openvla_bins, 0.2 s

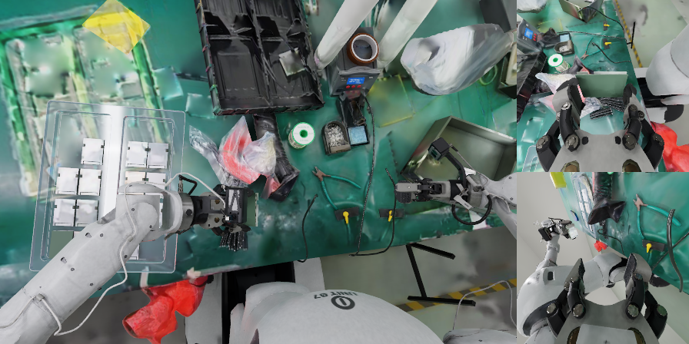R 352 44 813, -93 -2 37, 36 17 92, 75. L -28 87 743, 80 5 60, 0 100 -8, 71. Camera 970, 15 -8 -99

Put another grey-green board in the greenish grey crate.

108 130 118 130 114 127 161 145 123 123 129 142 126 122
